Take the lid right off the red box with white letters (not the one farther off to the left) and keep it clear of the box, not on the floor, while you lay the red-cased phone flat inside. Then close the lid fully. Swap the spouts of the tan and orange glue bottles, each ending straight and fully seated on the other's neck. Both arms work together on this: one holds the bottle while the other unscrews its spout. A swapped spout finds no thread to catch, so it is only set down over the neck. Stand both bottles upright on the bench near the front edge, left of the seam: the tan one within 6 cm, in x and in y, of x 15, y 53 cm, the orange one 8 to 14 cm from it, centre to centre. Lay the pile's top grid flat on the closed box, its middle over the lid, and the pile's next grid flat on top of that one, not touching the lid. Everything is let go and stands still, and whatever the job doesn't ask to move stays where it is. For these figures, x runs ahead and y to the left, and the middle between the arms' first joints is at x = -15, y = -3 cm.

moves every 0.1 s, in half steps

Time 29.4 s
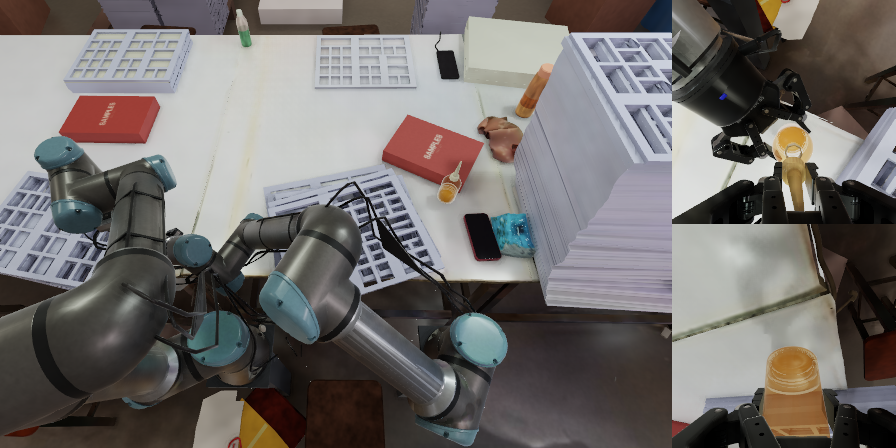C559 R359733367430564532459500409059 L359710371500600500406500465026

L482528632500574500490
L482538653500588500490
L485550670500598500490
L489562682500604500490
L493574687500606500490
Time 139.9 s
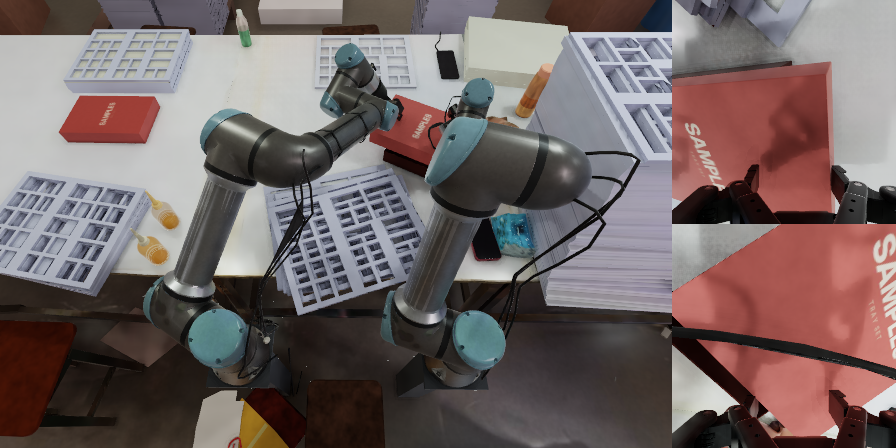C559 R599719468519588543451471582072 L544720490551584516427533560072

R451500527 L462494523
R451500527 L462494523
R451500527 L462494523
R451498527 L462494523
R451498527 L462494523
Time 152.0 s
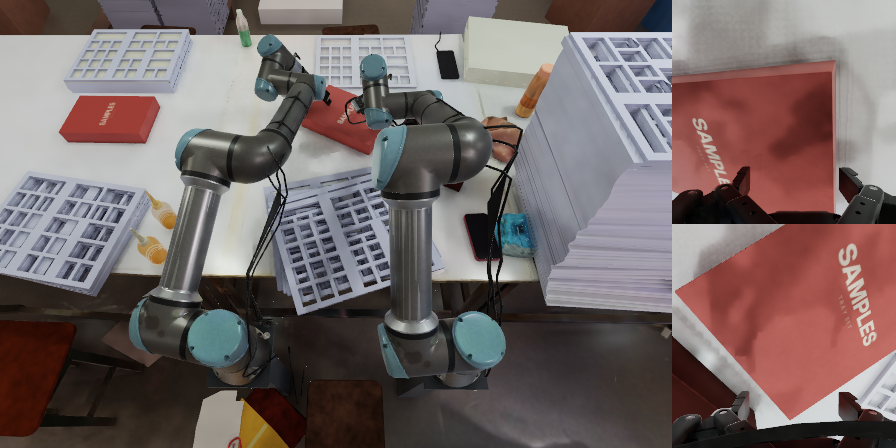C559 R536727504519589543451471582087 L482736526551585515427533560087

R500484500
R502486501
R502486501
R502488501
R502490501
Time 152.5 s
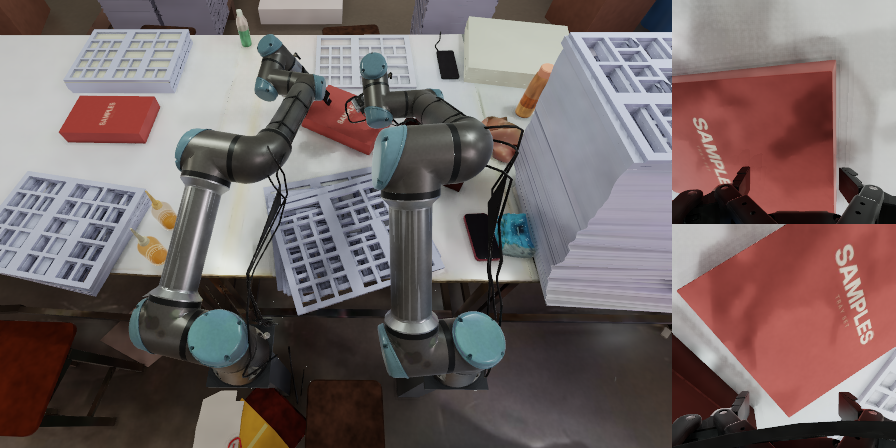C559 R536726504519589543451471582087 L482736526551585515427533560087

R502492501
R500492500
R500494500
R500496500
hold
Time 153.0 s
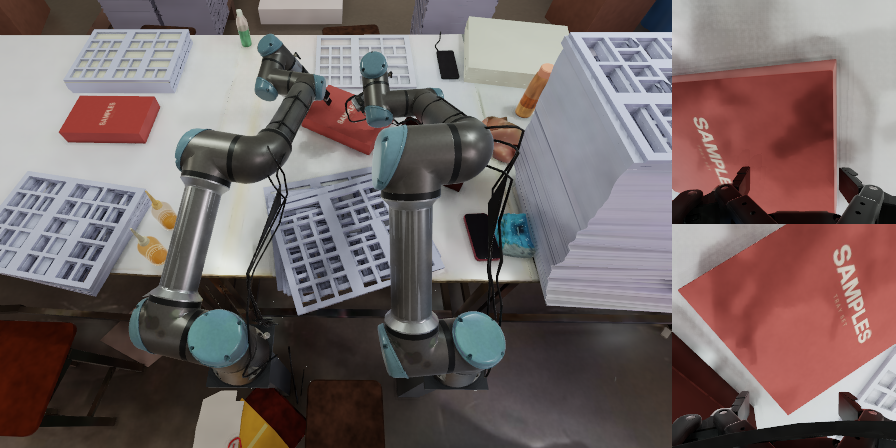C559 R536725504519588543451470582087 L482735526551585515427533560087

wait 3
R504500500
R518498495498496499500
R539496486494494498500
R564492473492490494500
R590490458489486491500
R617486442483480488500
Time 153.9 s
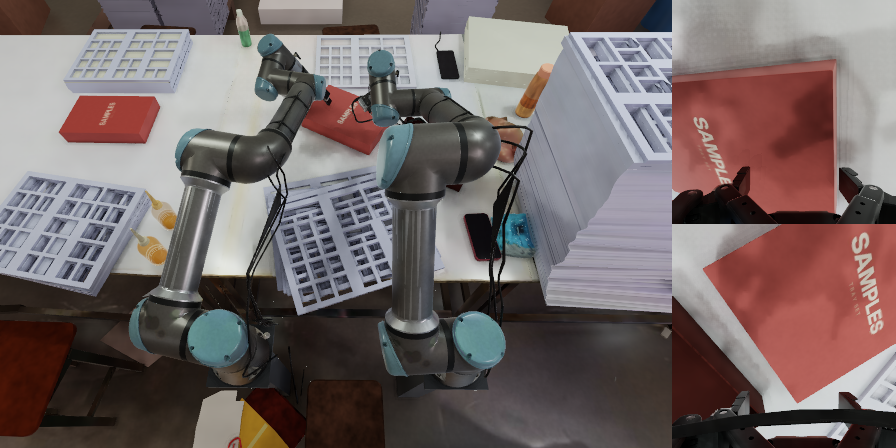C559 R543723502519589541448474581087 L482735526551585515427533560087

R639484425480476487500
R658482407476472485500
R672482389474468484500
R682482372471466485500
R688482352469462487500
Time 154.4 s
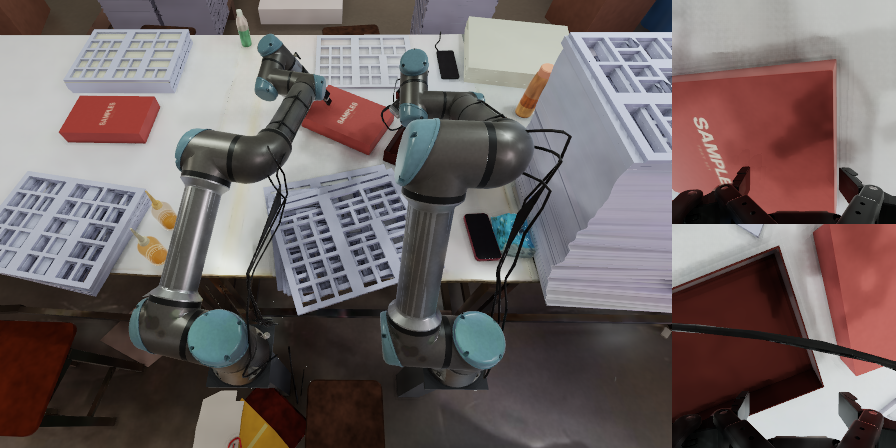C559 R567720488521592533435488575087 L482735526551585515427533560087

R687486335468460488500
R682488315467456490500
R673492300466454492500
R629496342474464495500
R619500331473464497500
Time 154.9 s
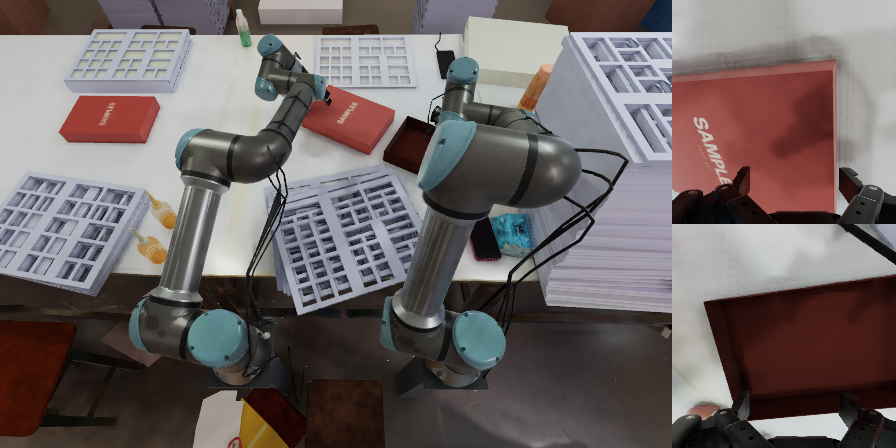C559 R593718462520595522420503560087 L482735526551585515427533560087

R608506320474462500500
R606510300471458501500
R600514279472454503500
R586520271472452505500
R570526269473450506500
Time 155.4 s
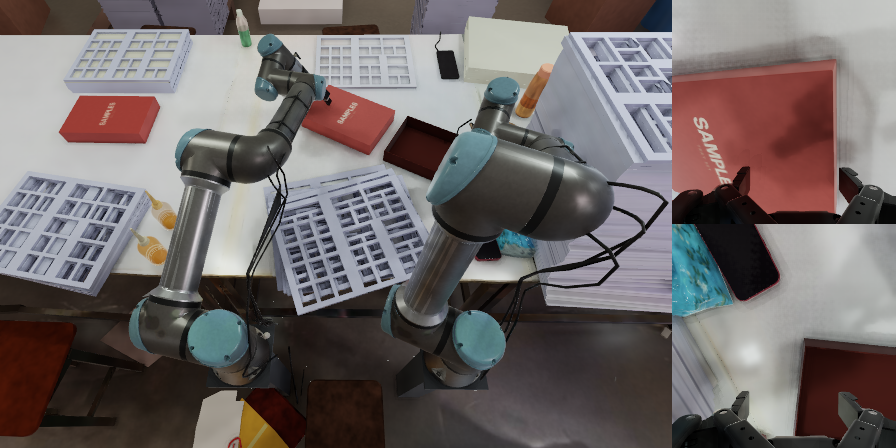C559 R609719433516598512409510540087 L482735526551585515427533560087

R551530271476452509500
R534534281478452510500
R518538292481454514500
R505540308484458513500
R494542323487460514500
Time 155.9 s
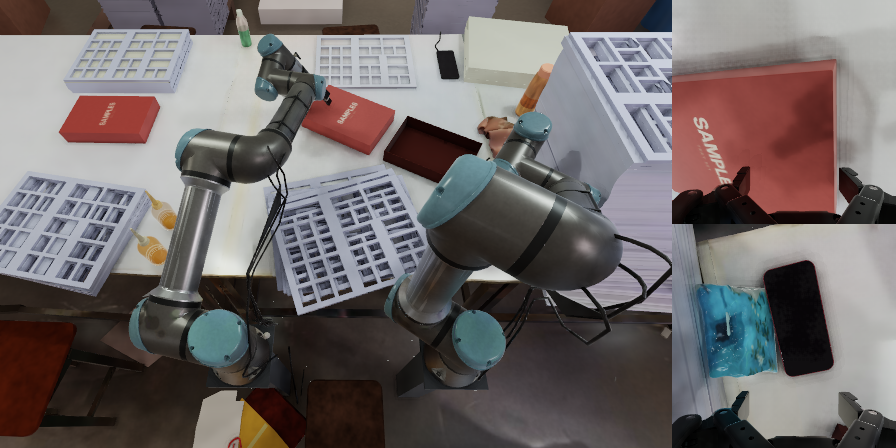C559 R615723401509600504402508516087 L482735526551585515427533560087

R484542341490464513500
R480540360492468514500
R475536380493472512500
R475532402493476510500
R479528423496480509500
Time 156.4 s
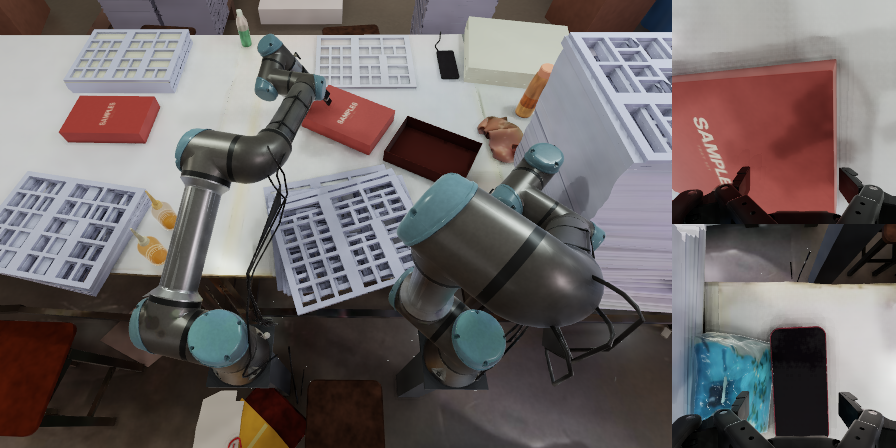C559 R612729380502600501400502499087 L482735526551585515427533560087

R482522446498486506500
R488514467498490504500
R491510481
R496506489
R496504494
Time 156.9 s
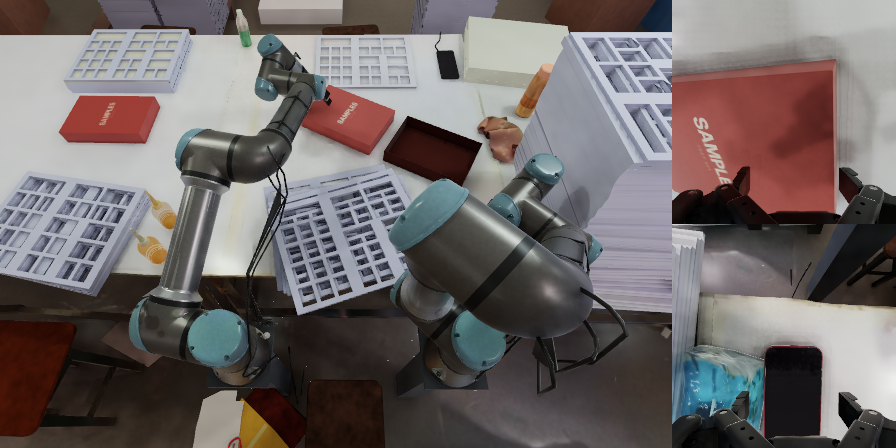C559 R611730375500600500400500494087 L482735526551585515427533560087

R497504497
R497502497
hold
hold
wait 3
R501506492500502500460
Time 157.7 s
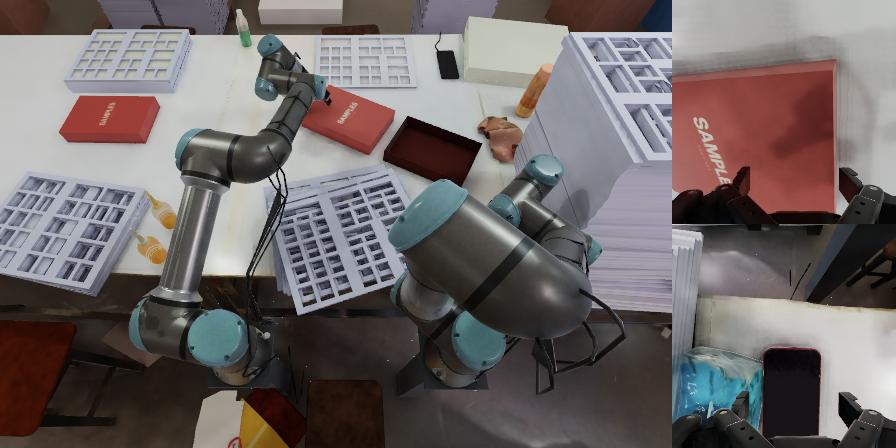C559 R610731375500600500400500494087 L482735526551585515427533560087

R502510481500502500460
R502514470500502500460
R503518462
R502518460500500500460
R503520458500500500472
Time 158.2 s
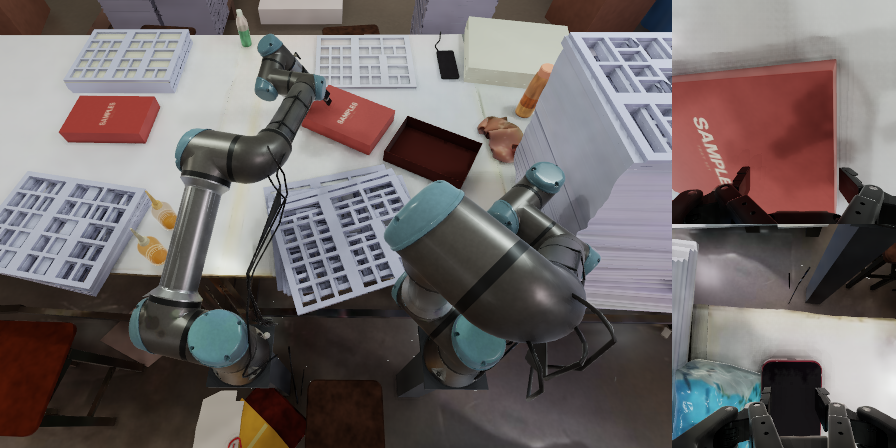C559 R610733370500600500400500494047 L482735526551585515427533560087

R501520457500500500485
R502520455500500500485
R502520455500500500495
R504522456
R502524460
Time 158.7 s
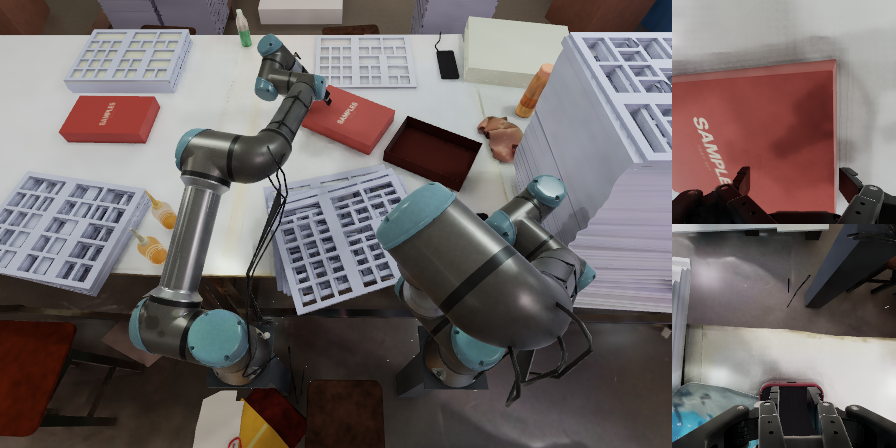C559 R611736364500600500400499494031 L482735526551585515427533560087

R503528462
R502534470
R501540477
R502544486
R501548492
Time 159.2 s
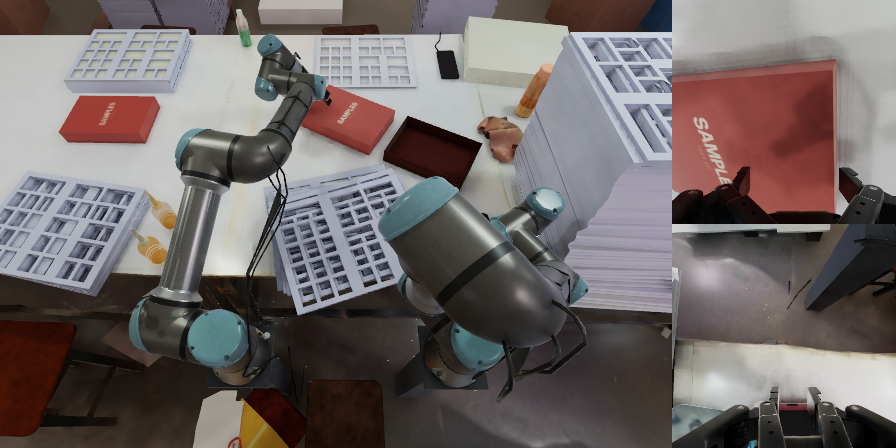C559 R611741359500600500400500494031 L482735526551585515427533560087

R502538496
R501530498
R500518504
R500510511
R497506523
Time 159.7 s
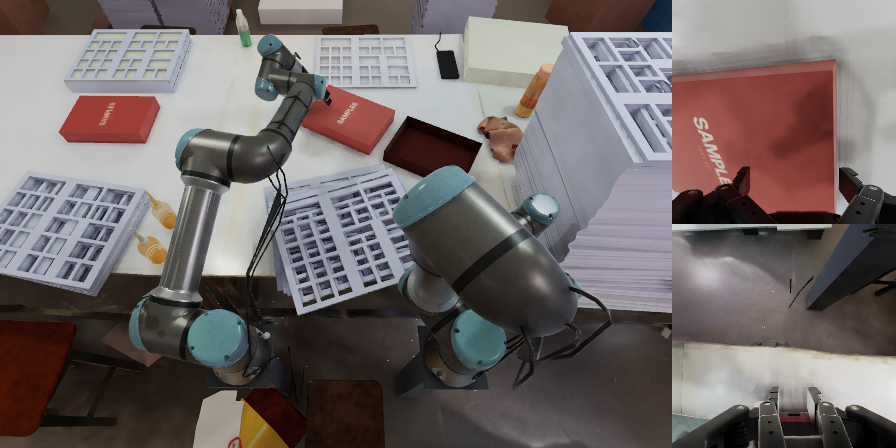C559 R611745359500600500400500494031 L482735526551585515427533560087

R493502532
R500500500
hold
R502500494
R502500494
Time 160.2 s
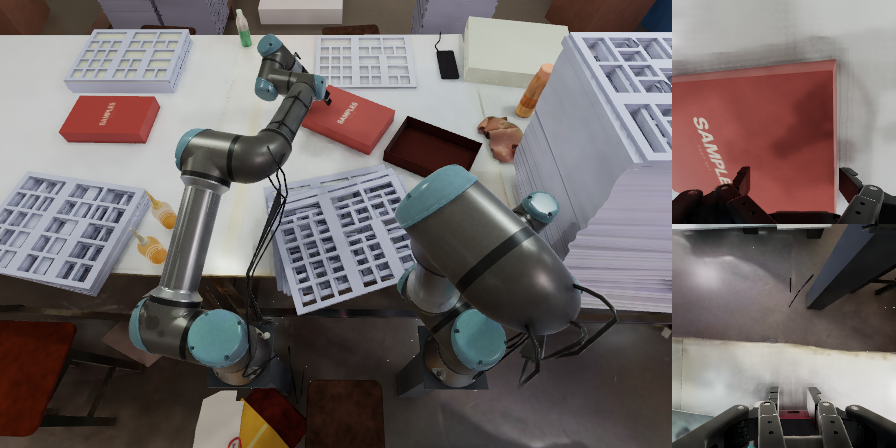C559 R611745360500600500400500494032 L482735526551585515427533560087

R500500496
hold
hold
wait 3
R501500503501500492540
R503500503501500483540
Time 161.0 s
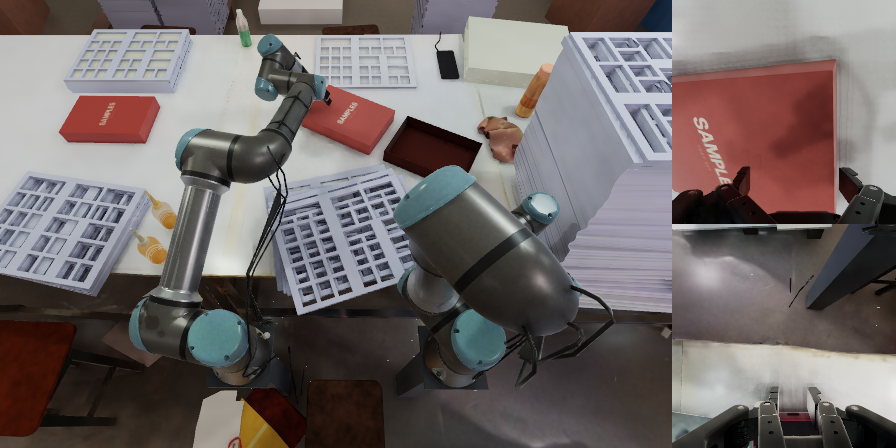C559 R611745360500600500400500494032 L482735526551585515427533560087

R502498505501500477540
R503498508502500470540
R503496508501500477540
R500498509501500483528
R500498509502500490515
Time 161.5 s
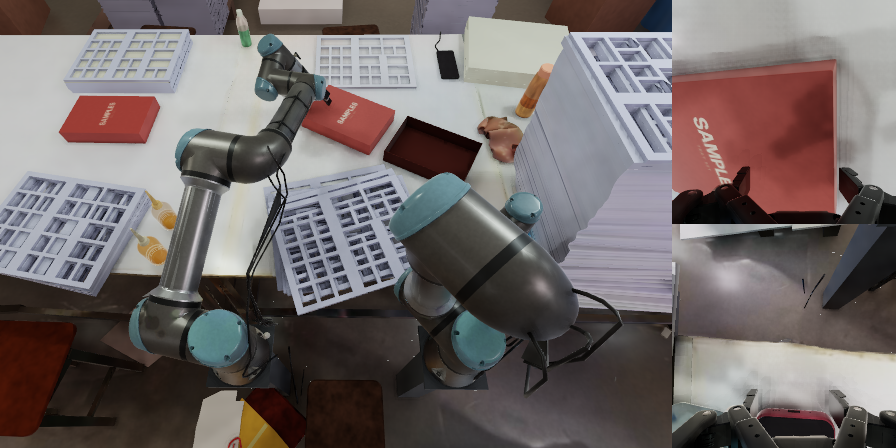C559 R611745360512599500401512494077 L482735526551585515427533560087

R500498509501500494515
R501498507502500496505
R501498507
R501498507
R499498506
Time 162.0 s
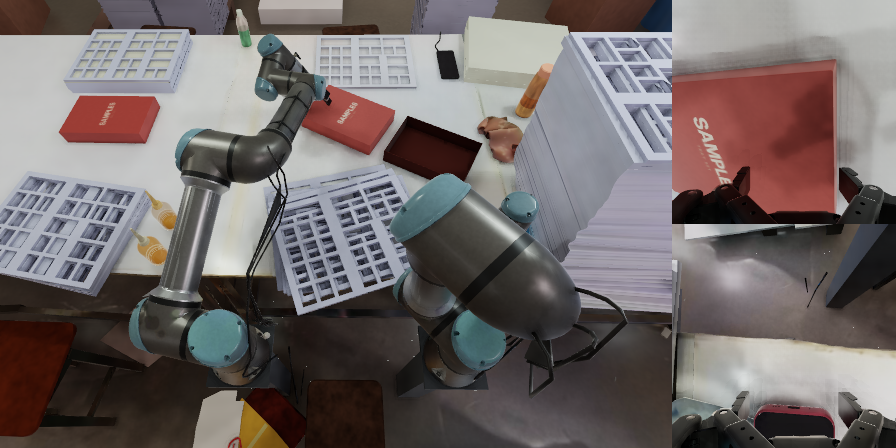C559 R611745361514599501401514494087 L482735526551585515427533560087

R499498506
R501498507
R502498505
R503498503
R503498503
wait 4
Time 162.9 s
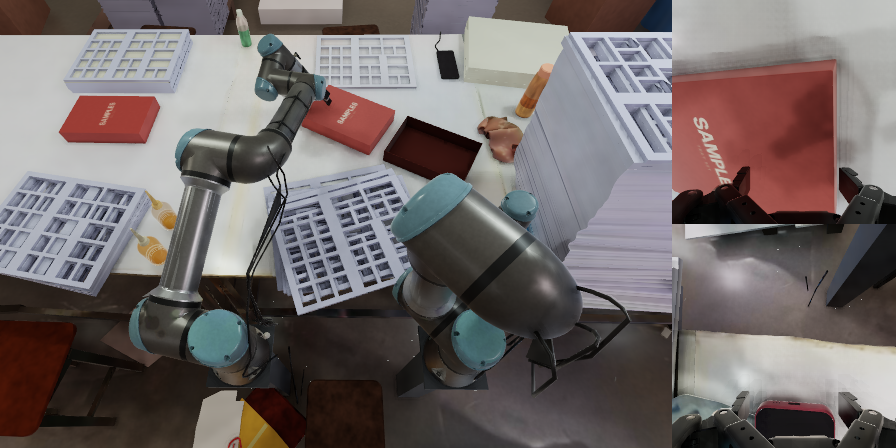C559 R611745362514599501401514494087 L482735526551585515427533560087

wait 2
R500500496
R500500491
R498500488
R499500487
R497500486
R499500487
R498500488
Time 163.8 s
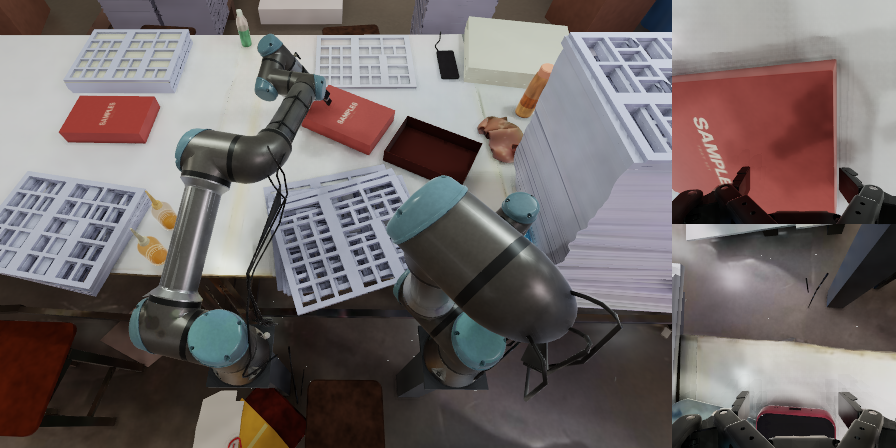C559 R611745360515599501401515494087 L482735526551585515427533560087

R500502491
R498502495499500502460
R497504497499500502460
R496504498499500502460
R497504501
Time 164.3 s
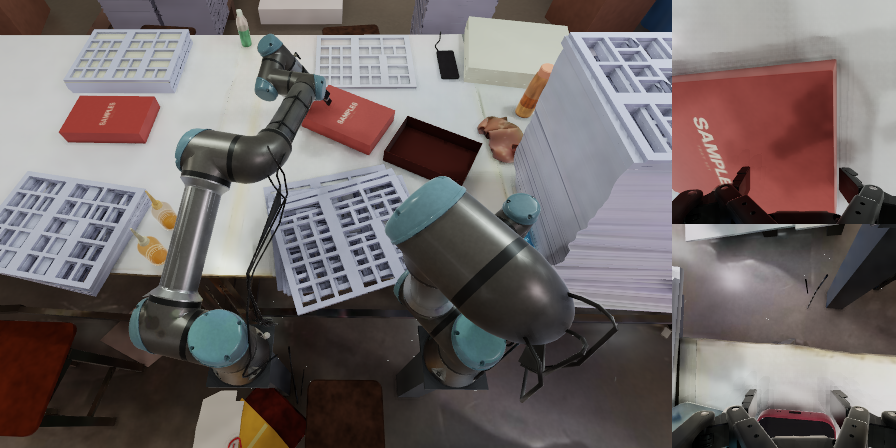C559 R611745360514599501401514494074 L482735526551585515427533560087

R497504501500500500460
R498502504500500500472
R498502504500500500485
R498502504500500500485
R500500500500500500494
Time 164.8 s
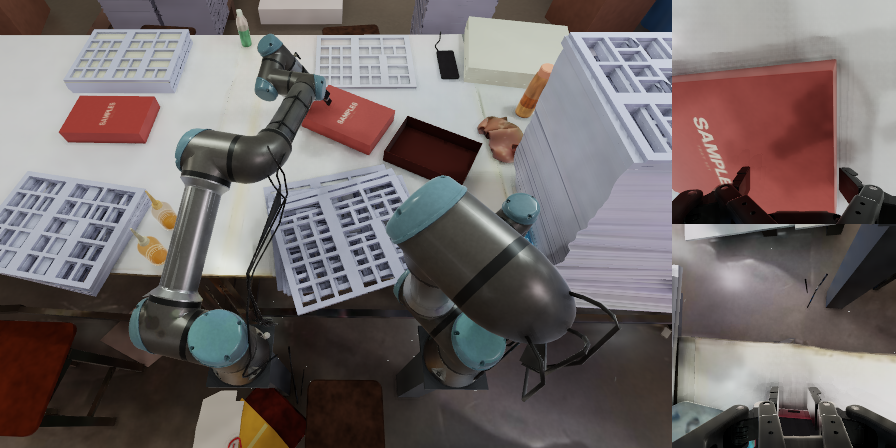C559 R611745360514599501401514494032 L482735526551585515427533560087

hold
hold
hold
hold
hold
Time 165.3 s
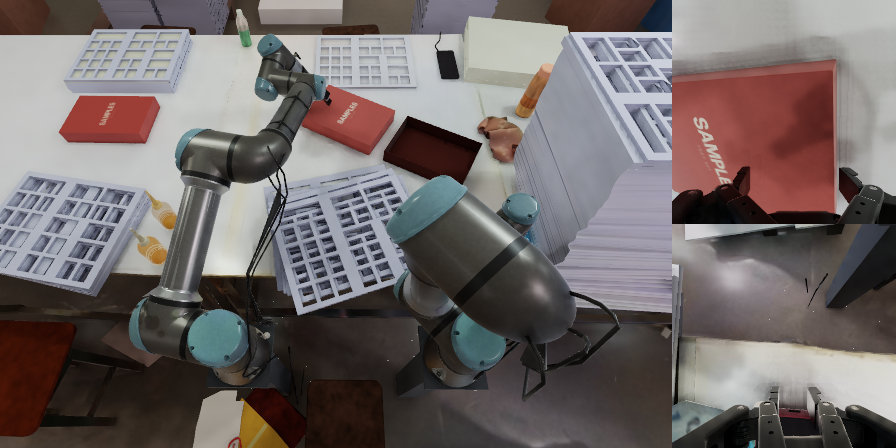C559 R611745360514599501401514494032 L482735526551585515427533560087

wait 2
R496498498500500511500
R496496500497500523500
R494496504498500521500
R496496509499500517500
R495496515500500511500
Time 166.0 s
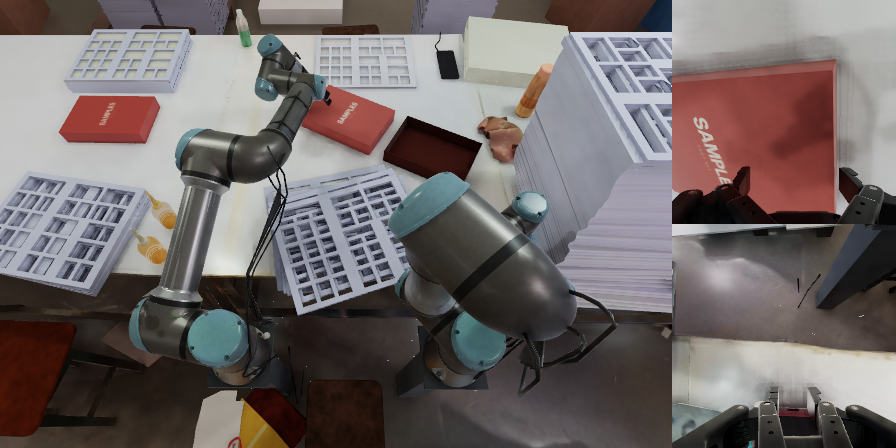C559 R611745361507600500400507494032 L482735526551585515427533560087

R496498520
R493498527
R490500533
R490500537
R489500541
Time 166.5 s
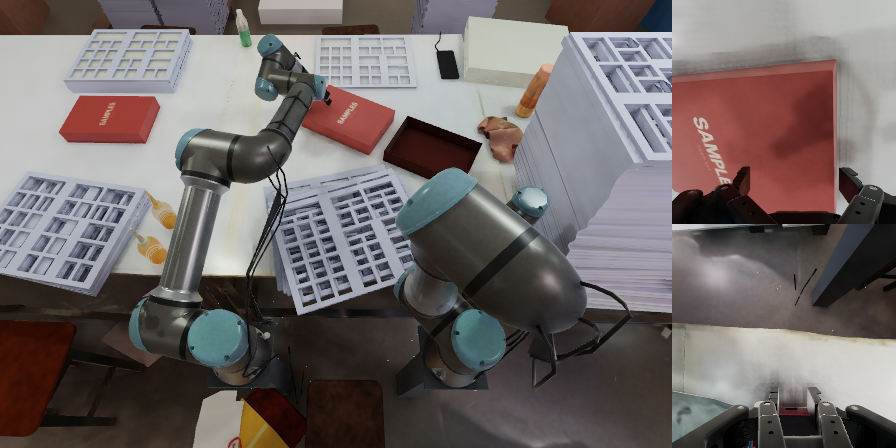C559 R610745364504600500400504494032 L482735526551585515427533560087

R490498544
R488498543
R488498543
R488498543
R490498544
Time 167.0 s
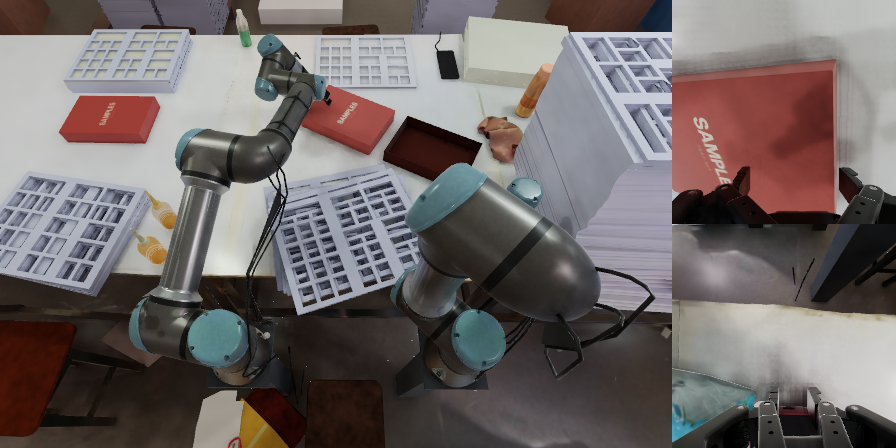C559 R608745370504600500400504494032 L482735526551585515427533560087

R490498544
R490498544
R488500543
R488500543
R488500543
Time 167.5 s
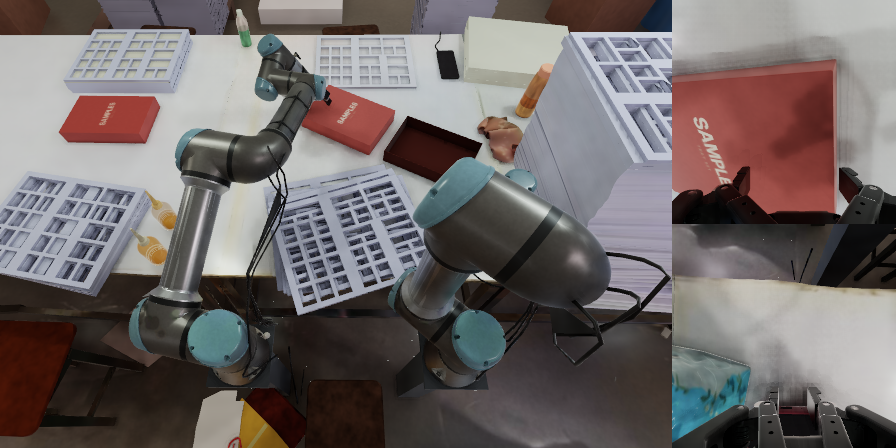C559 R606745377504600500400504494032 L482735526551585515427533560087

R491490531
R496480520
R498472510
R499466502
R499460506500500500540
